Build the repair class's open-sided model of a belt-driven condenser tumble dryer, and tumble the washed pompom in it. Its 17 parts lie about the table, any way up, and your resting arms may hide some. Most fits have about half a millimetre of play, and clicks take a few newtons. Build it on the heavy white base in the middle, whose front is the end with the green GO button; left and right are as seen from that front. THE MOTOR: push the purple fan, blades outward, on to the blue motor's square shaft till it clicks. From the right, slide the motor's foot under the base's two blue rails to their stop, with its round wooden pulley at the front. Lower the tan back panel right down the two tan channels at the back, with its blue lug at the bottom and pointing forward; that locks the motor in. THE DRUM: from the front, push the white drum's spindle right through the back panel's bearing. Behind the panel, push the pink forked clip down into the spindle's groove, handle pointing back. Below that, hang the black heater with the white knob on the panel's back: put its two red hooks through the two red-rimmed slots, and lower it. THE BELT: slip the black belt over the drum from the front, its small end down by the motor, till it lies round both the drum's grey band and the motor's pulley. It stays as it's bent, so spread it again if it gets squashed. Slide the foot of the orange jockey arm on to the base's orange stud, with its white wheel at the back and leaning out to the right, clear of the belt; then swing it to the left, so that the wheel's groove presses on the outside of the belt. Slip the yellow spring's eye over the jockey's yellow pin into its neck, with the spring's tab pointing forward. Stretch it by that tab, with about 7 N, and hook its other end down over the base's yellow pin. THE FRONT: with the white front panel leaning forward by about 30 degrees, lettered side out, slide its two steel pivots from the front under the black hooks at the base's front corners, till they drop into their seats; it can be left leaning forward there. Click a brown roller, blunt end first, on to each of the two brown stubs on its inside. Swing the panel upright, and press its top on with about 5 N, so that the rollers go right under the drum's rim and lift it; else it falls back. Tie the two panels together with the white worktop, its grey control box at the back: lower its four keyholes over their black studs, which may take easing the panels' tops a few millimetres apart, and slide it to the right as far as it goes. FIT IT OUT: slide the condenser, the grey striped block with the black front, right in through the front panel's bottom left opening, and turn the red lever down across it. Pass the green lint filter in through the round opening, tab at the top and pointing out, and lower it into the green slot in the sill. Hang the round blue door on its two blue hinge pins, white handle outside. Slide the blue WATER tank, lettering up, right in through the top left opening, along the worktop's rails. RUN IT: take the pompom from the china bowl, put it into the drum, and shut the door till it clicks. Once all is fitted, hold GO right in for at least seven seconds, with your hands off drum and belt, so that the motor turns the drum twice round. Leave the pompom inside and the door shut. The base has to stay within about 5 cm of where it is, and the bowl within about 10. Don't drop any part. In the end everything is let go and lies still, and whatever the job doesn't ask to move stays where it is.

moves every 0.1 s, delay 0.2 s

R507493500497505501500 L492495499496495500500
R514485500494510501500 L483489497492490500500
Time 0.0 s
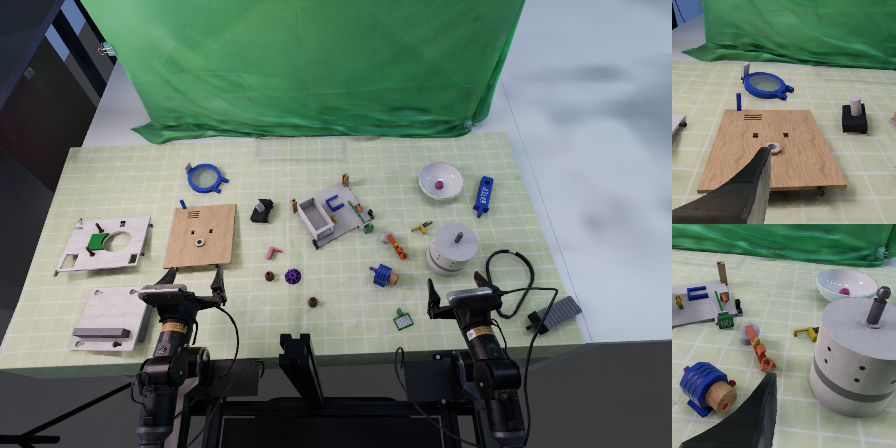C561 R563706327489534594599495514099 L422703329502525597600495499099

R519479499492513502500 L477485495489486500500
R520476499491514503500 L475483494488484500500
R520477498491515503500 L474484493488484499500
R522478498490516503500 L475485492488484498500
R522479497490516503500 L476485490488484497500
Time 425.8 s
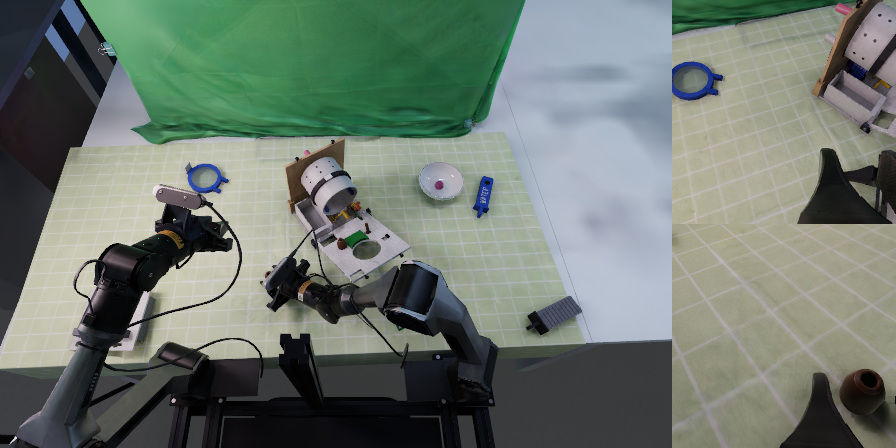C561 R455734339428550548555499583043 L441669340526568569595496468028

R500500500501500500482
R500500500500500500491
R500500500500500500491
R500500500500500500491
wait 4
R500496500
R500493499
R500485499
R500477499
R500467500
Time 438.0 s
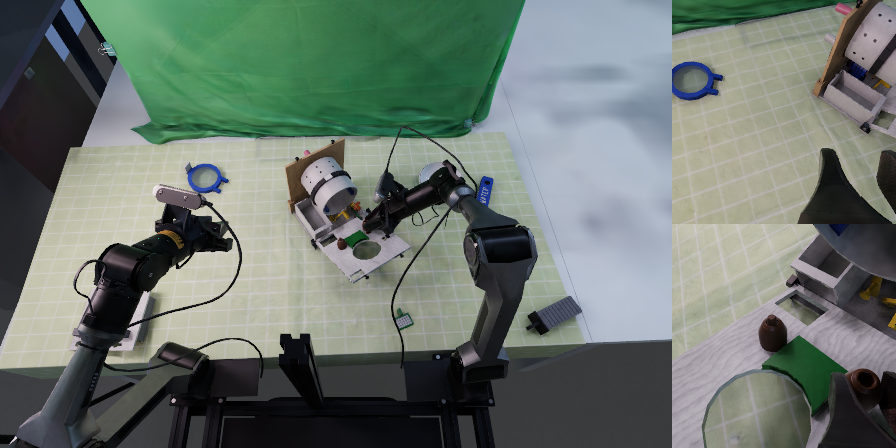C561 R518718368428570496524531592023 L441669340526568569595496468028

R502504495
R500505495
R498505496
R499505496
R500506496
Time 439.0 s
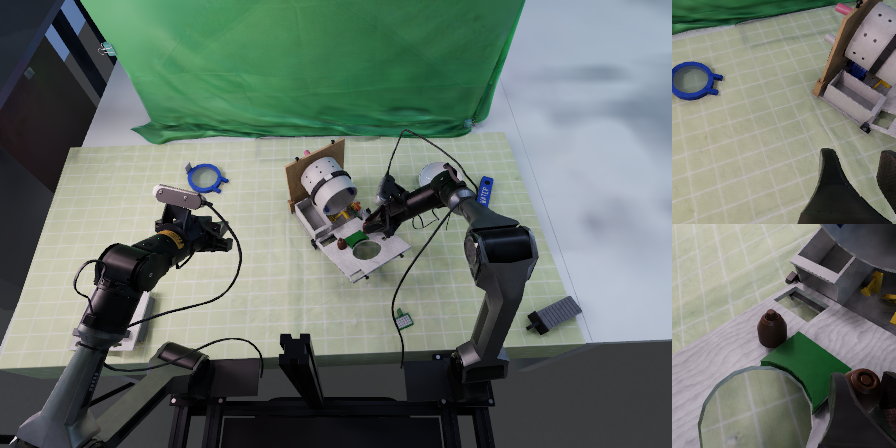C561 R518720367427569497524530592023 L441669340526568569595496468028

R503511495
R503511495
R503511495
R503511495
R502510495
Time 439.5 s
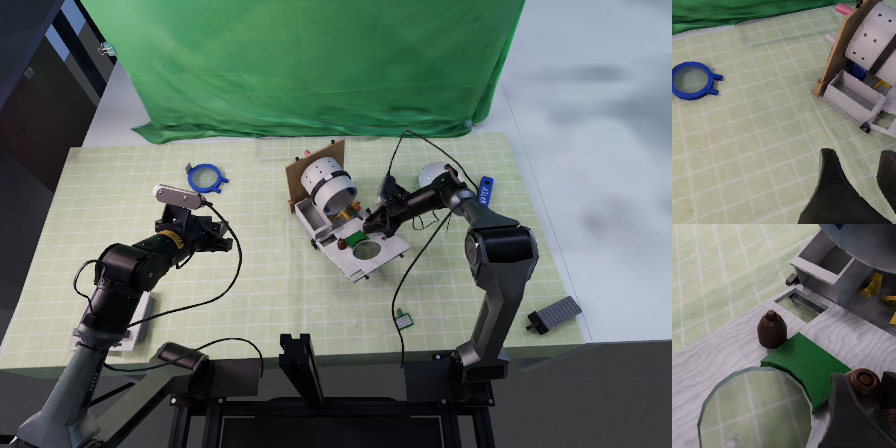C561 R518720367426568497524530592023 L441669340526568569595496468028

R502510495
R502510495
R503510496
R503510496
R503510496
R502509496
R502509496
R502508497
R503508497
R502508497
R502506497
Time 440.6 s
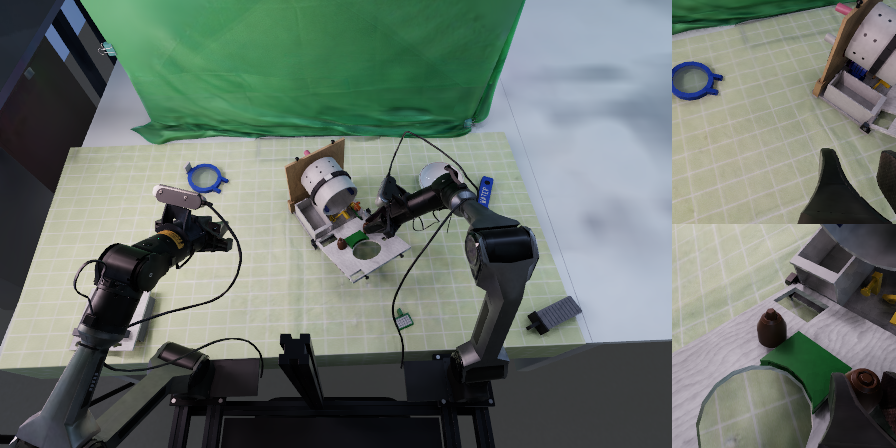C561 R518721367427568498525530592023 L441669340526568569595496468028

R501503498
R501503498
R501503498
R501503499
R501503499
R501502499
R501502499
R501502499
R500502499
R500502499
R501502499
R501502499
R500499500500500500514
R498496502501501502506
R498497502
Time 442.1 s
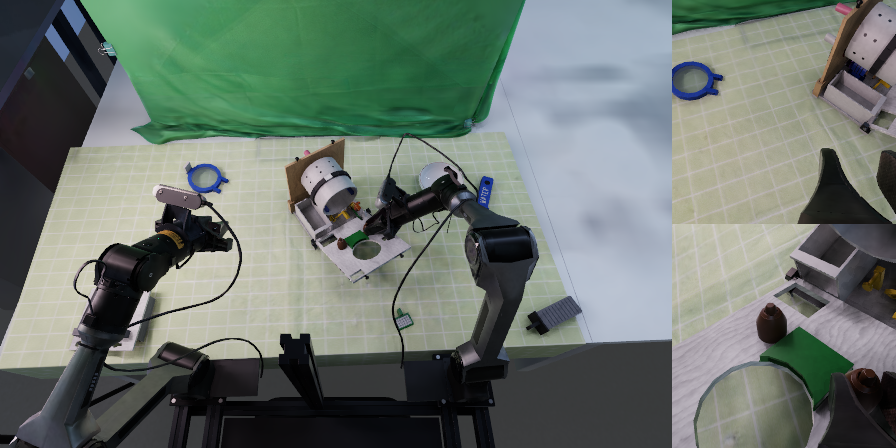C561 R518721366427568497524530592026 L441669340526568569595496468028

R496492505503501502500
R495490506503501503500
R496490506502502503500
R496490506502502503500
R495490506502502503500
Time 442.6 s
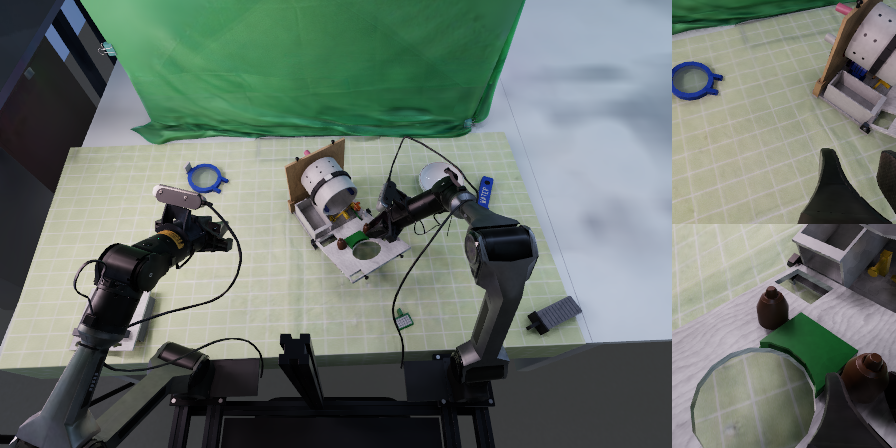C561 R520723365428569496524530592029 L441669340526568569595496468028

R496491506502502502500
R496492506502502502500
R496492505502502502500
R497493504
R498494504
R499495503
R500496502
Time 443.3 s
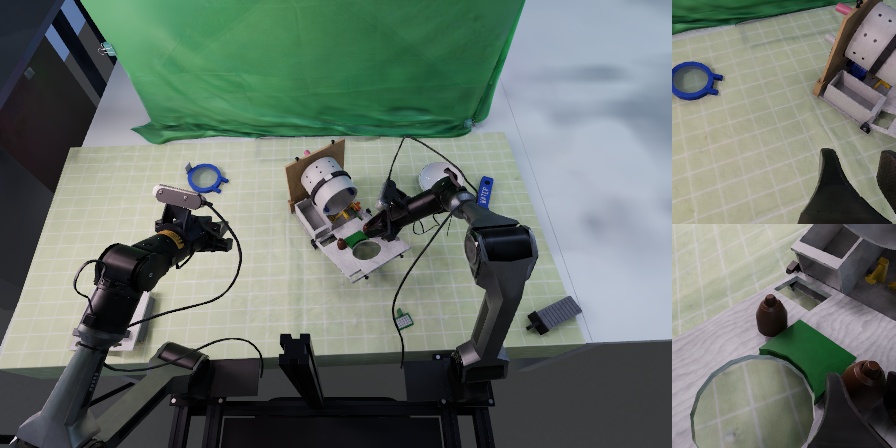C561 R519723366427568497524531592028 L441669340526568569595496468028

R500496502
R501498502
R501499502
hold
hold
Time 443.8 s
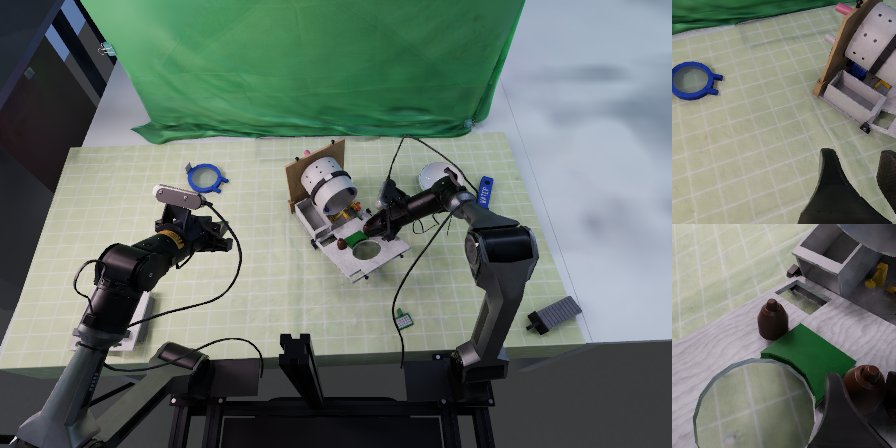C561 R518722366427568497524530592028 L441669340526568569595496468028

R503497501 L502494503500502502500
R505495500 L503489505500504504500
R509490500 L507486509501509510500
R514487499 L510487514501513514500
R519484498499499500500 L512491517501515517500
R520484498 L513494518502516518500
R517487510502496499500 L515497518502517519500
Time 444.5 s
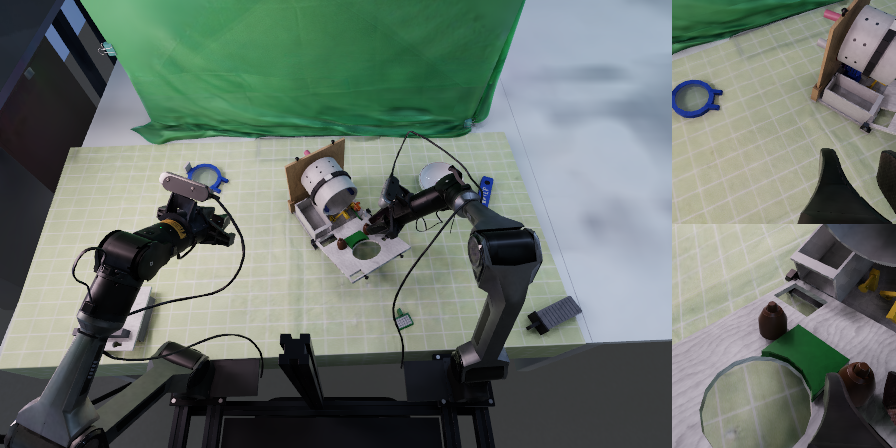C561 R521718367426568499524528593028 L444664343526570567590508457028

R514490521506494499500 L516498518502517519500
R508497532510492500500 L516499517502516517495
R505506537511491500500 L515500515502514515495
R503510533509491500500 L512502513501512513500
R501513533510491500500 L513501512502512512500
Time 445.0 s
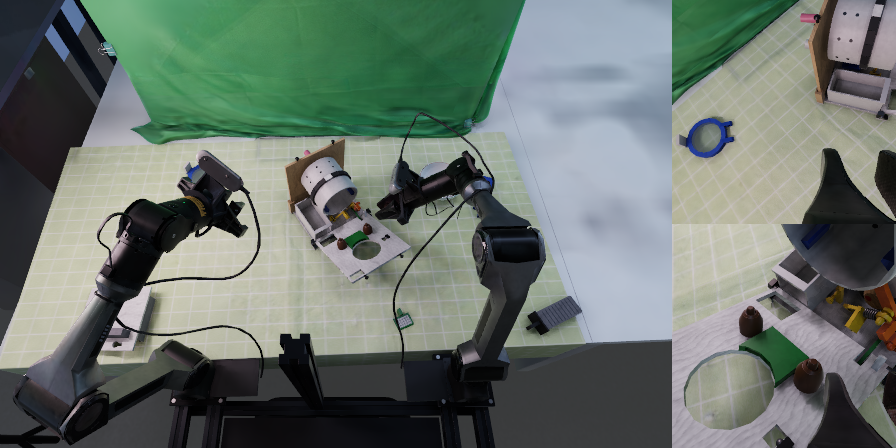C561 R525712377426567502518517597028 L451663350524574563573529438024

R499515535511491500500 L514502513502512513500
R499515530510492500500 L513502511502511512500
R496517530511491500500 L514503511502511512500
R494519532512490500500 L516503512502512513500
R493517527510492500500 L514503511501511511500
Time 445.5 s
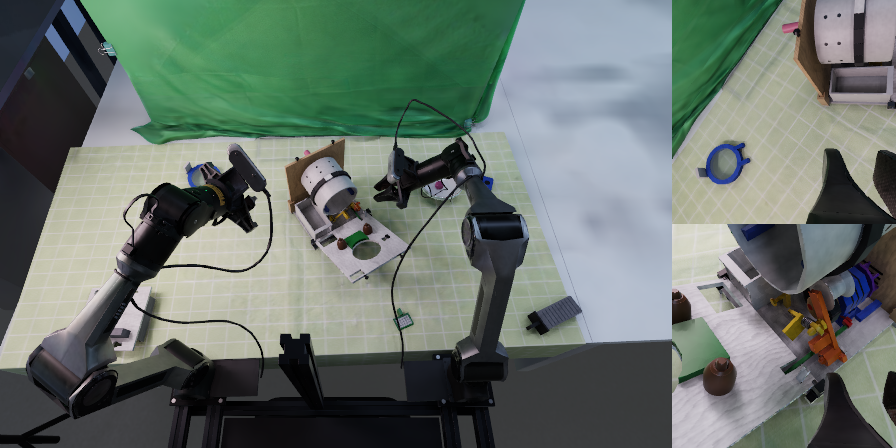C561 R525717392426567506508500600028 L456664354522576561556542428024

R491520527511491500500 L516504511501512512500
R489522529512491500500 L518506511502513513500
R491519524510492501500 L516505509502511511500
R495514513505495501500 L518506510502512512500
R498509504 L521506511503514514500
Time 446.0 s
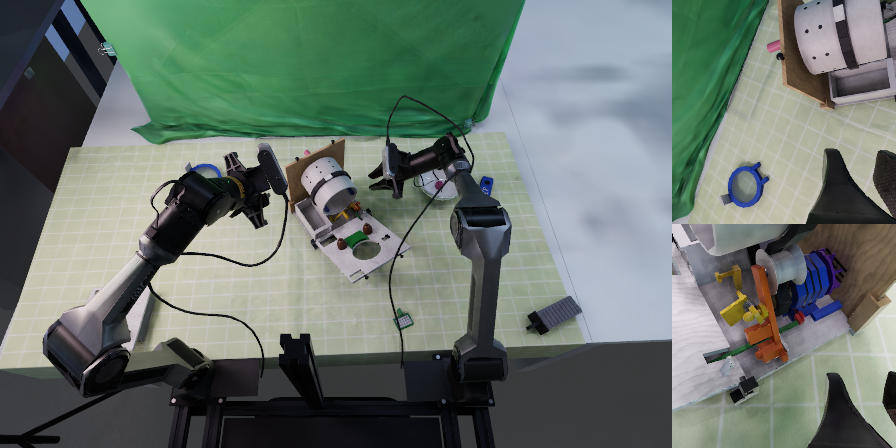C561 R521724405425566509496483598028 L463666358520578559535551421024

R499505500 L525508512503516516495
R499505499 L527511511503517517495
R499505498 L528512510503517517500
R499506498 L528513509503517517500
R500505498 L528514508503517517500
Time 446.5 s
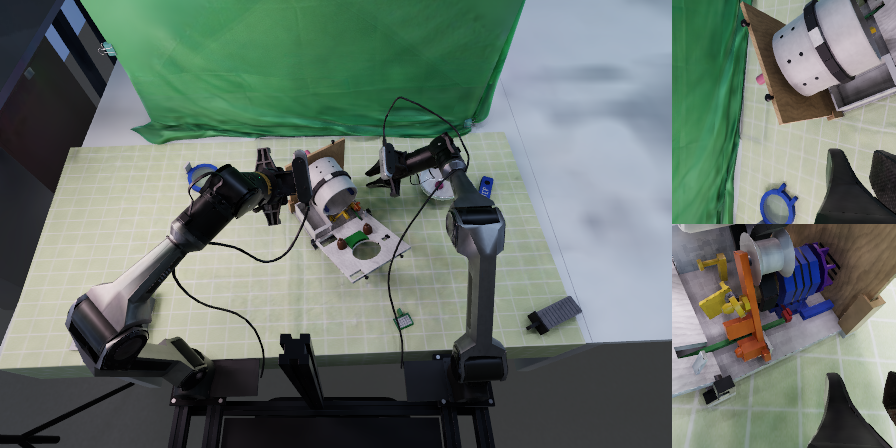C561 R521725406425565509495480598028 L473670363517579558505558419019

R500503498 L529515508503518517500
L529517506503518517500
L530518505503518517500
L530520504503517517500
L530522504503517517500
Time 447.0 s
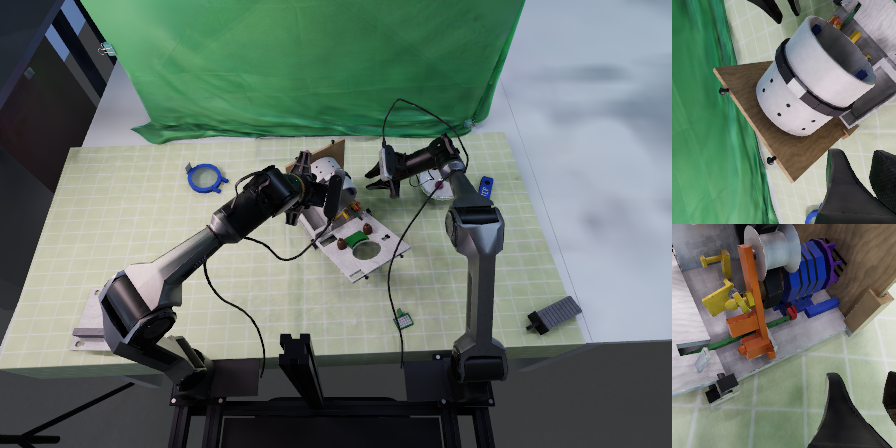C561 R521726406425565508494481598028 L486677365514581557471559424019

L530525503502517518500
L530527502502517518500
L528530500501516518500
L526533499501515518500
L518524500501511513500
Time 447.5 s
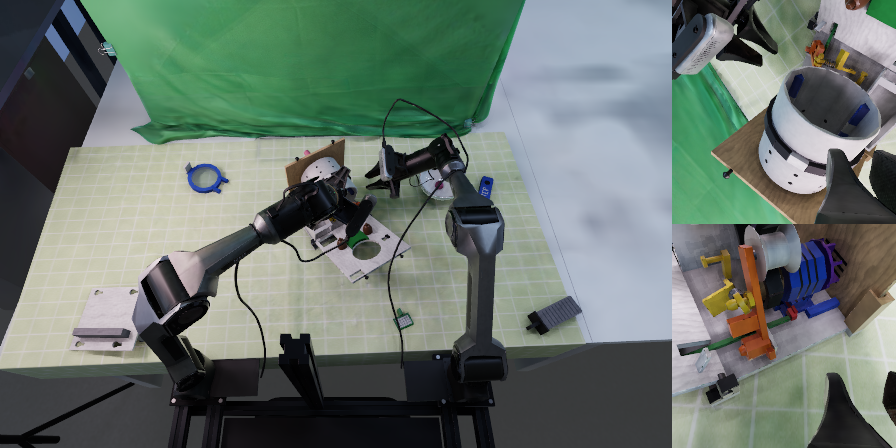C561 R521726406424565508494481598028 L499687366509582556440550437019

L514527500500509512500
L514530500499509512500
L514531500499509512500
L512536503499508512500
L509538505499507510500
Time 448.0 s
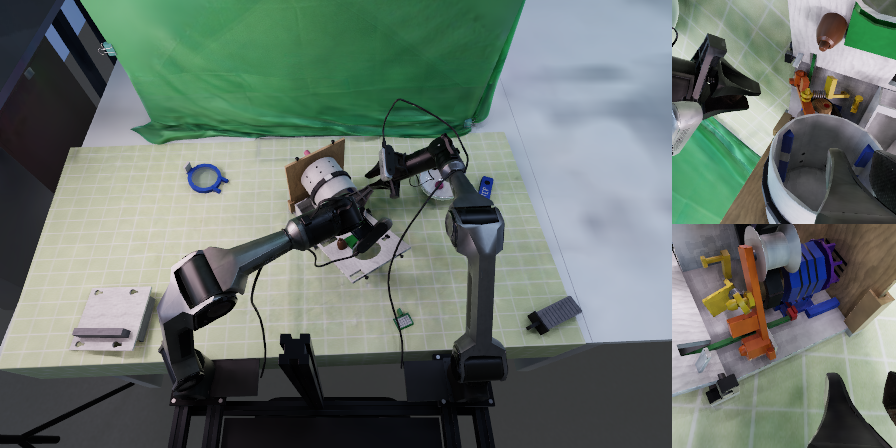C561 R521726406424565508494481598028 L506700365502584554424537447019

L506529506499505507500
L503524509499503504500
L499523512500501503500
L498517511
L497516513
